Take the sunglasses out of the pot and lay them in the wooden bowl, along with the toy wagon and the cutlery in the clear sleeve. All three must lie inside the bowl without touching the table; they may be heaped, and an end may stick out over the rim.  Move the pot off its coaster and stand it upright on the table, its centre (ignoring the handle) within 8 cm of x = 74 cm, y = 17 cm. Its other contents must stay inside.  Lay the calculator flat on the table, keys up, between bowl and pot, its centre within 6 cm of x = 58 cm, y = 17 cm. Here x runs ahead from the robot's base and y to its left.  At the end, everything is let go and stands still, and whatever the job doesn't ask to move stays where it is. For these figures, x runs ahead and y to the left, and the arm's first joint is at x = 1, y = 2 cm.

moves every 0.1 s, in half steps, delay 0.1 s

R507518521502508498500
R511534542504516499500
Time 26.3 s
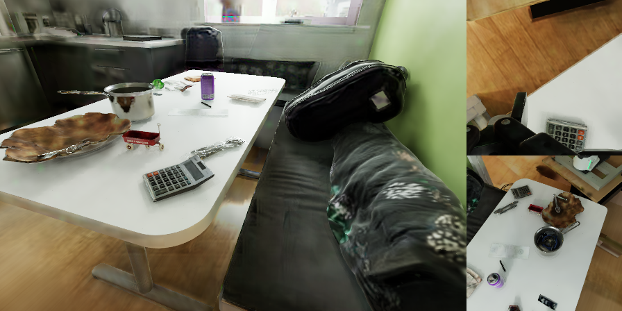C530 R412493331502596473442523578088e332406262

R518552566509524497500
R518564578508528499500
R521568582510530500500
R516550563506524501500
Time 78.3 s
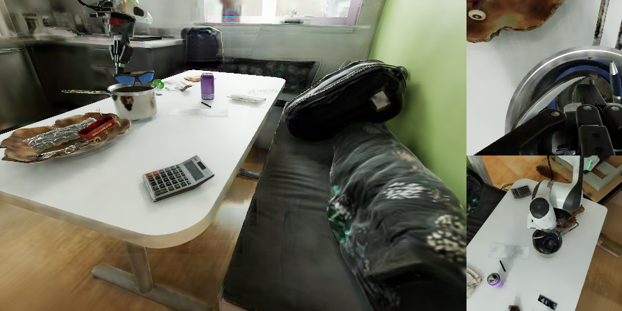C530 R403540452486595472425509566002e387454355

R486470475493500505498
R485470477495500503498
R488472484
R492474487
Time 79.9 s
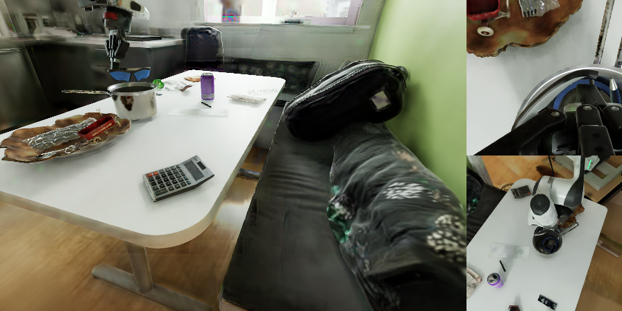C530 R401536448485594470425509565002e387450353

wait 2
R490502476500496502498
R480502450501492504498
R470500422501486506498
R466494401503482507498
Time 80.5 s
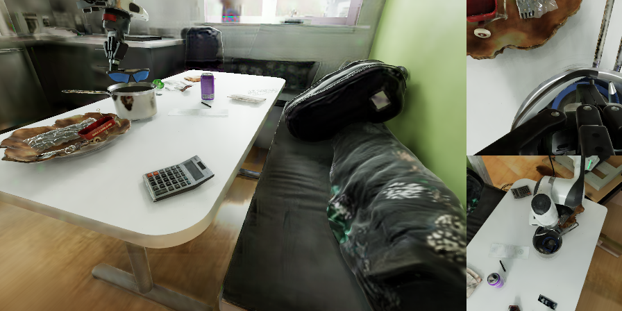C530 R400537448484594470424508565002e387448353

R464488387503478507498
R473488408501482504498
R473488404504480503498
R471490406505478505498
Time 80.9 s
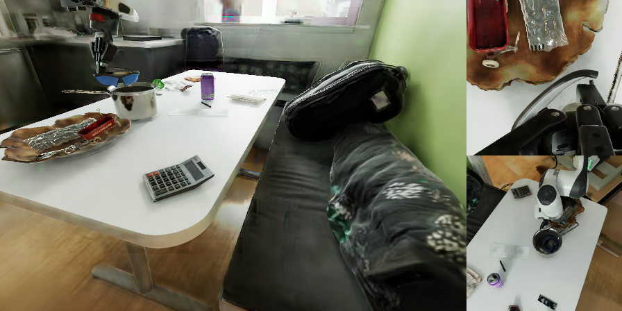C530 R395537435483594470420505560002e388433343

R464492401505476505498
R472490422505480505498
R472488422505480505498
R471488420507478505498
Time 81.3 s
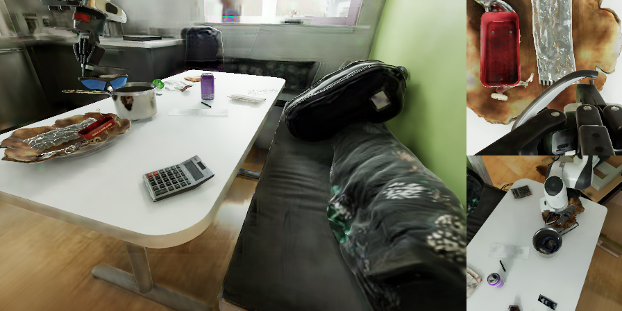C530 R390537423483594469416503554002e386423335

R468488414509476508498
R475486433507480505498
R475484433507480505498
R471484430509478506498
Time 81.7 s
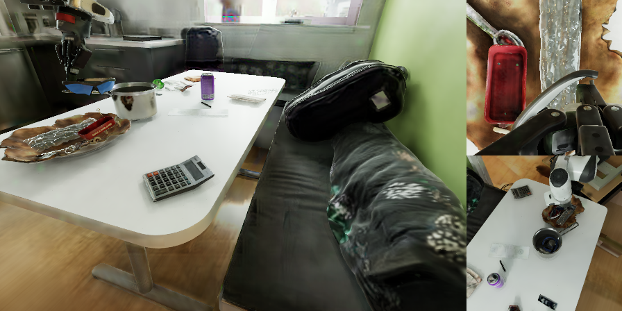C530 R386538411483593469412500548002e383416327

R466484423511476506498
R473484443510480504498
R474482439510478504498
R470480438509476506498
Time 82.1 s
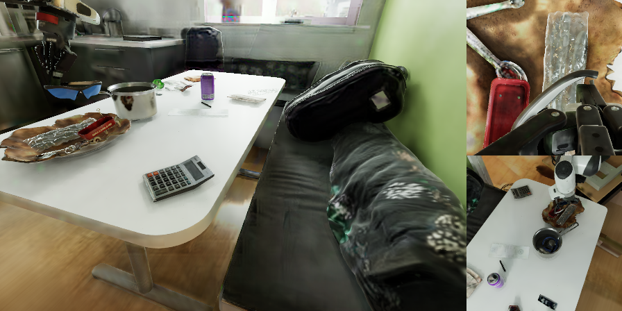C530 R382538400482593469409497542002e378410320

R465482429511474506498
R474480449512478504498
R476494449512478504498
R474506449512476504498
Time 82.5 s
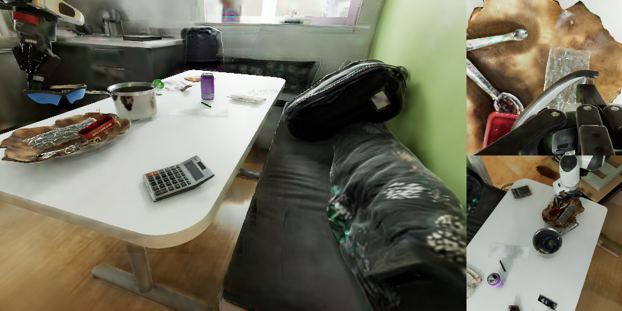C530 R377539388482593469407494535002e372405313

R471518444511474506498
R476542462509478506498
R483558483510482504498
R488566502508486503498
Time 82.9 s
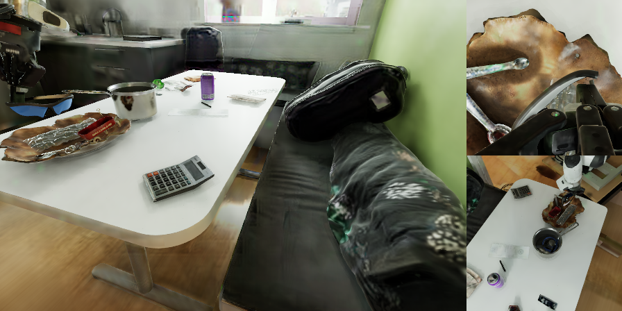C530 R374544378483594470405492529002e368403309

R491552517508488503498
R493550527506488503498
R498546534506488503498
R500544536504488501498
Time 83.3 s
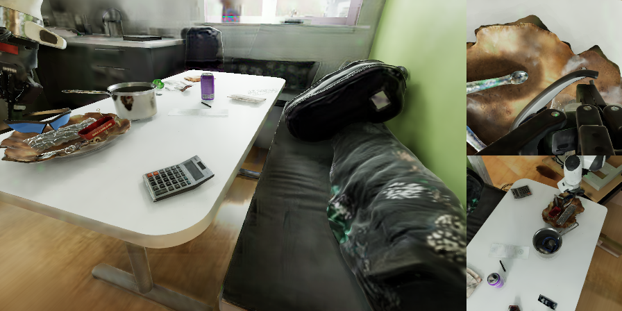C530 R373553375482594471404490528002e371404312

R502540537504490501498
R502534537502490500498
R502528537502492500498
R502524539504492499498
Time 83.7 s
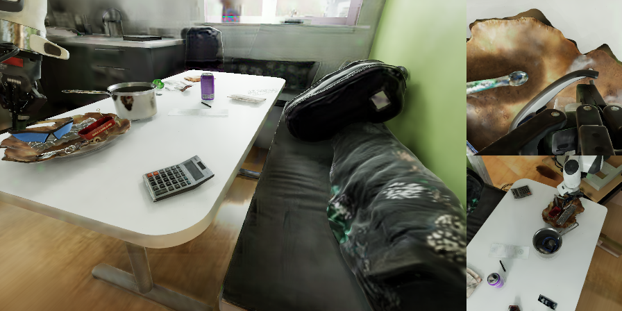C530 R373559374482594471404490527002e374406315

R501520541504492499498
R501520541504492499498
R501520541502492498498
R499516540502492498498
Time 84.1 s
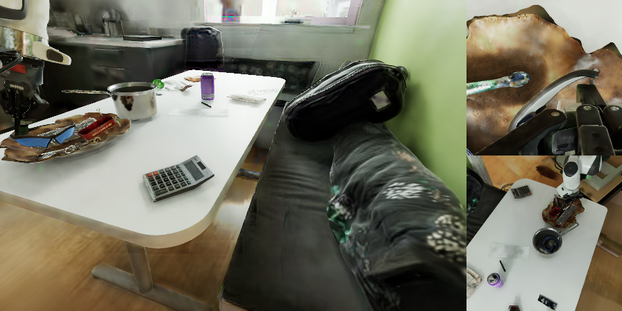C530 R373561374482594471404489527002e376408317

R499512540502492498520
R499506542504492499520
R501502543504492499517
R501502543504492499508
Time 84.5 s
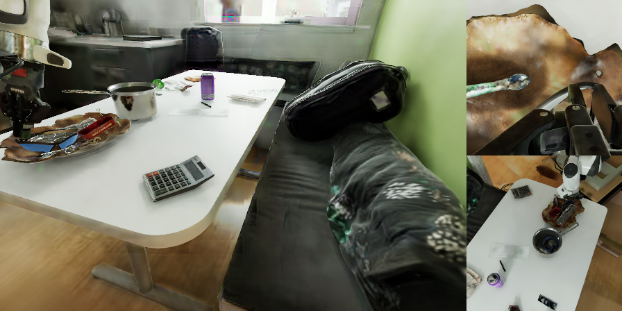C530 R373563374482594471404490527018e377408318

R501500543504492499500
R500502538502494500500
R501502531
R501502516
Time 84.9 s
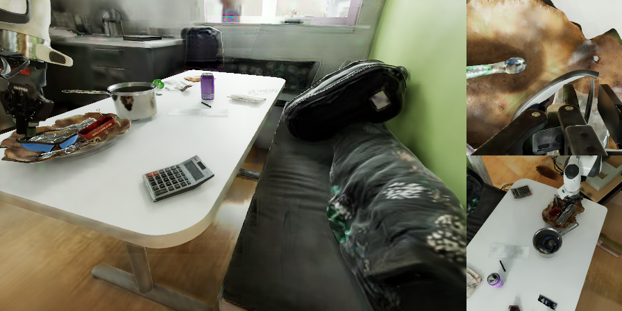C530 R372563378483595472403490524022e378409320

R503500505
hold
R501496494
R499494494
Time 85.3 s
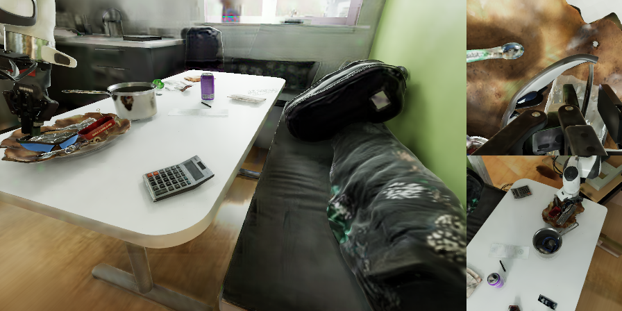C530 R373564380483594472403489523022e379411321

R499494494
R501494496
R501494496
R500496498
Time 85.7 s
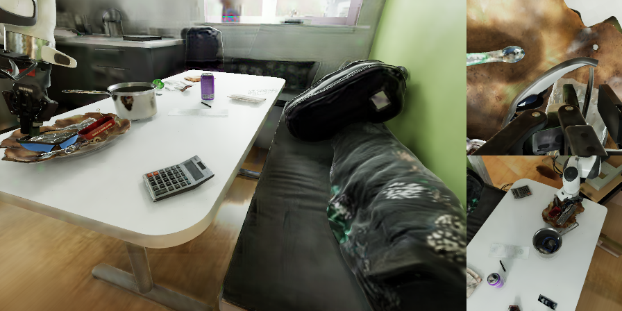C530 R373564379482594471403489523022e379410321

R500496498
R500496498
R500496498
R500496498
R500496498
R500496498
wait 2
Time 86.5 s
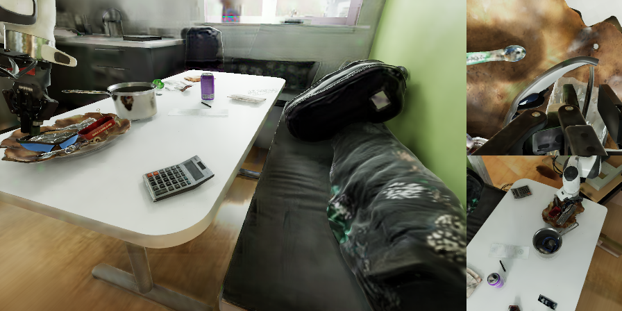C530 R373563379483594471403489523022e379410321

R499474496
R499450496
R522418491504496501500
R542394489506492501500
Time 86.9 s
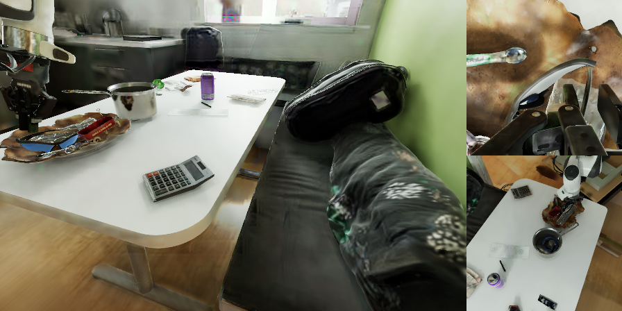C530 R373561379483594471403490523022e378409320

R568412481510484502540
R583438473512480500540
R586466468512478502540
R589486466512478504540
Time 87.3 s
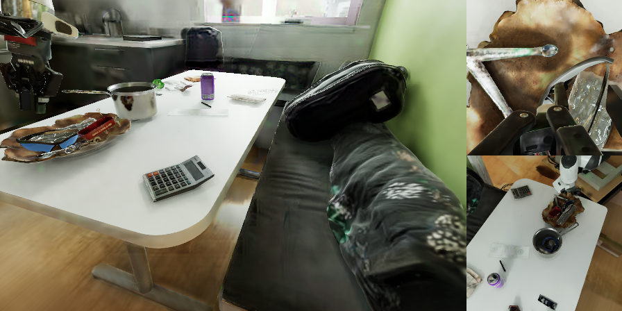C530 R383548378487595473402492516040e371404310

R590494468512478504540
R594496473512476502534
R597498477514476500525
R601498480514474498515
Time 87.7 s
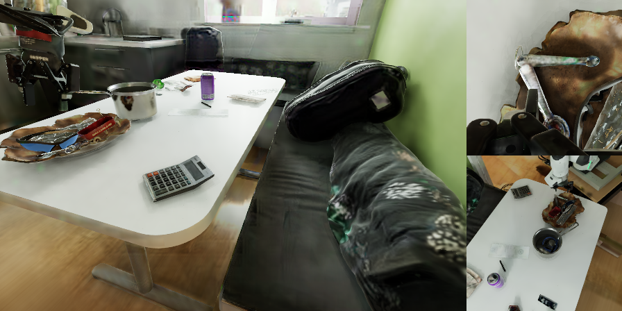C530 R396545373488596475401490506077e370402306

R599498480514474498506
R601498478514474498500
R601498478516474499500
R601498480516472499500
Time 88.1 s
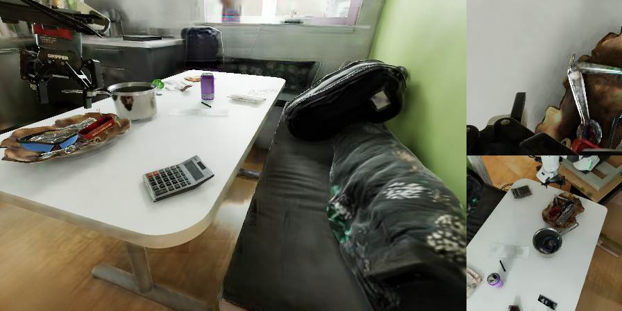C530 R410544369491597478401490495088e371402304

R603498480515472496500
R603498480515472496500
R602498482515474496500
R604498483514474498500
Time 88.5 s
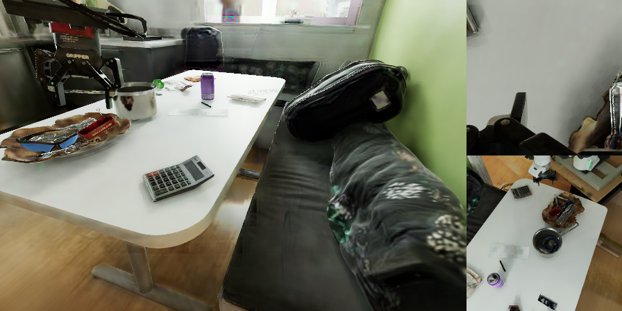C530 R424543365494598483402491483088e373402302

R608498485514474498500
R609498488512474498500
R611500488512474498500
R611504490512472498500
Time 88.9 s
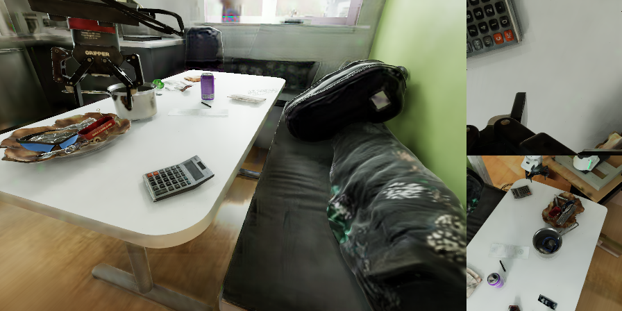C530 R437540360496599488404493472088e375402301

R613510492514472498500
R613514492514474498500
R605516493512476500500
R594518497512480500500
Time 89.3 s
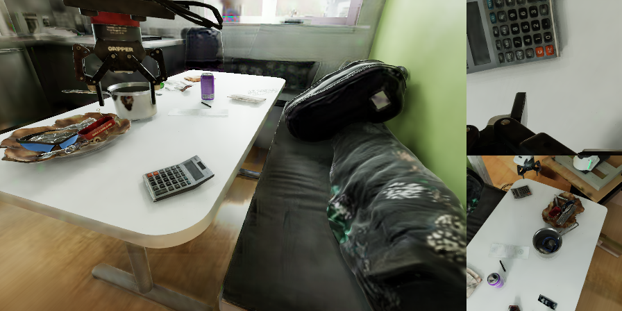C530 R451538357499600492408496460088e379402300

R581518503512482502500
R563520508510486502500
R555520511510490502500
R549520510510490502500
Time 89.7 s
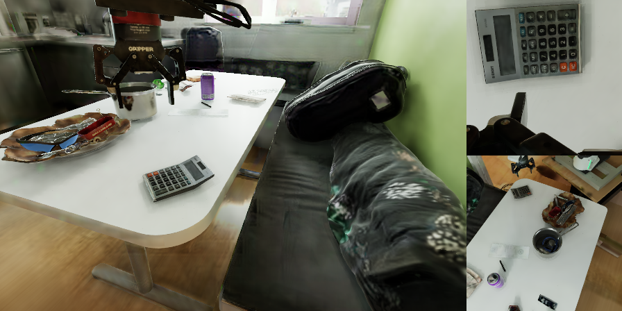C530 R459537354500600494412497453088e382403300

R545520509510492502500
R543520509510492502500
R541520509510494502500
R541520509510494502500
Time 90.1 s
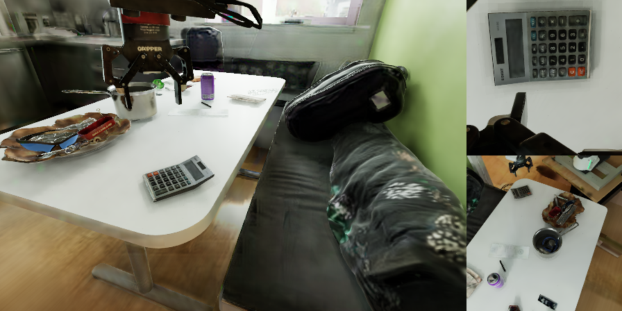C530 R464537354500600496413498450088e384404300

R541520509508494501500
R537520508508494501500
R531522509508496501500
R527522510508498501500
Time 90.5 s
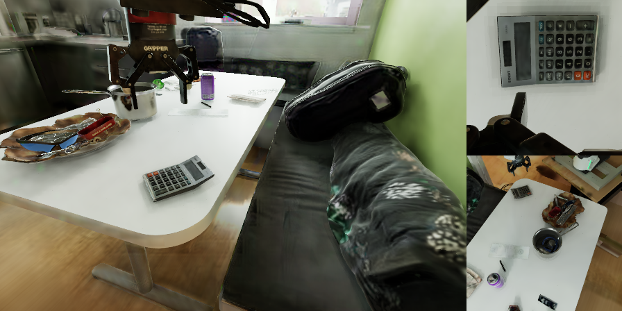C530 R466537353500600497415498448088e385404300

R522522512508498501500
R522522512506498501500
R522522512506498501500
R519520509
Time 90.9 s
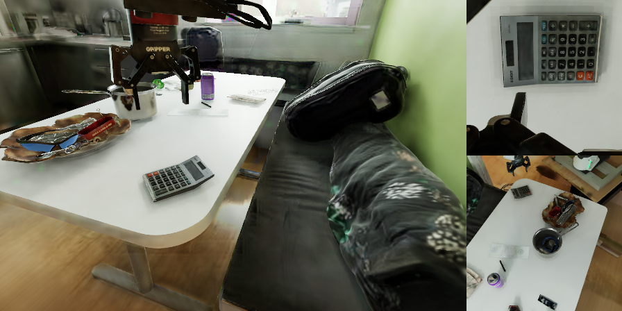C530 R467537354500600498415499447088e386405300

R513516506
R508508503
hold
R500496502
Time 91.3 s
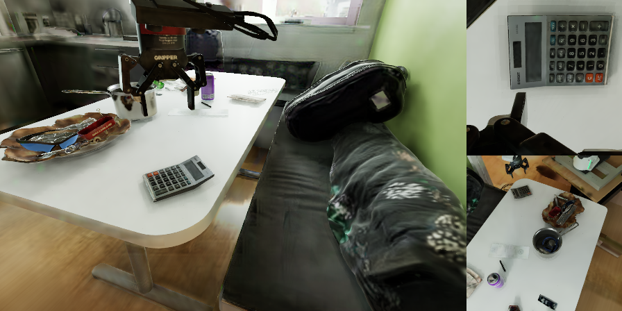C530 R470540355499600499415499447088e390406301

R496494499
R496494499
R494496499
R494496499
R494496499
R494496499
R494496499
R494496499
R504518487500500500482
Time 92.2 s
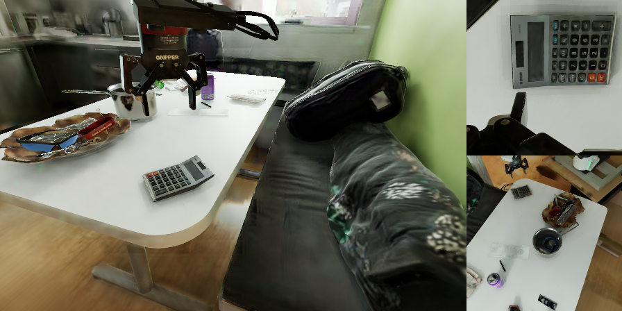C530 R470540355499600500415499447088e390406301

R513544472500502500482
R525568460500502500486
R534590451
R541602448
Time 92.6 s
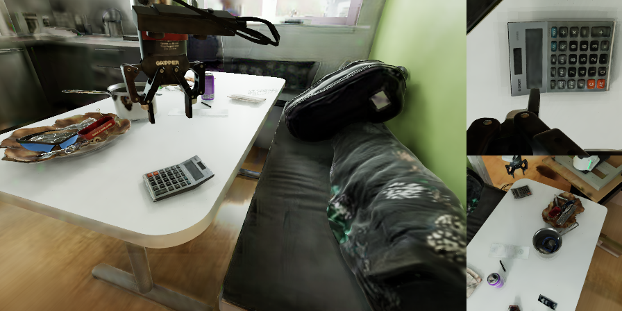C530 R471542353500600500415499448070e391407301

R535584461
R534582463
R538582464
R545588461498500498500
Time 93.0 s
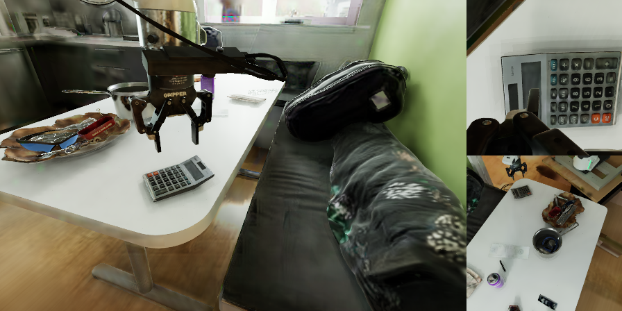C530 R474554346499600500414499449070e399411302

R540572468
R539582472
R536590478
R531598485
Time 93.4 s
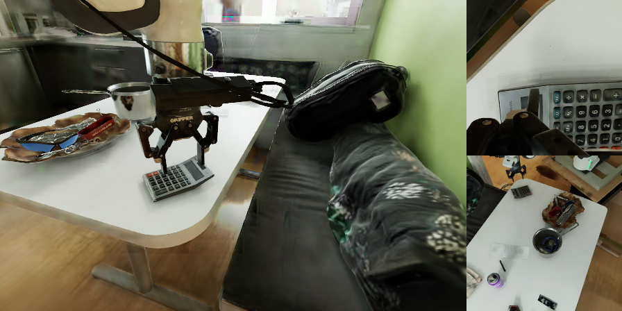C530 R477563341499600501413499450070e405415303

R526602490
R521592493
R521578495
R515554505
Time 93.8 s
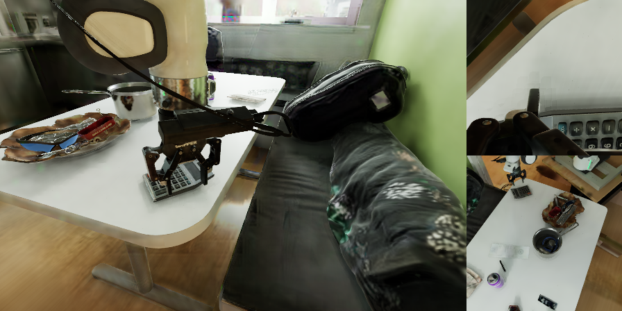C530 R479573340499600501413499450070e412421305

R510536512
R503522519
R498518524
R490516535
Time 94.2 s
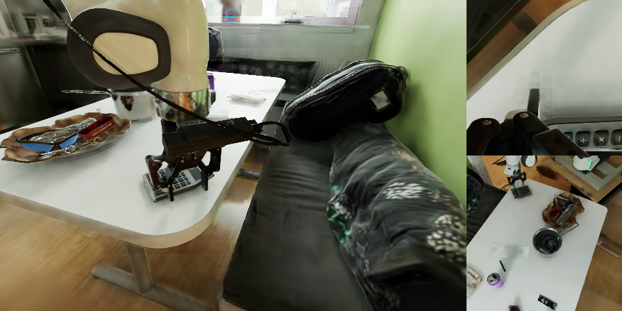C530 R478578342499600501414499449070e414424307

R483516544
R477516553
R472516558498504500500
R470516560
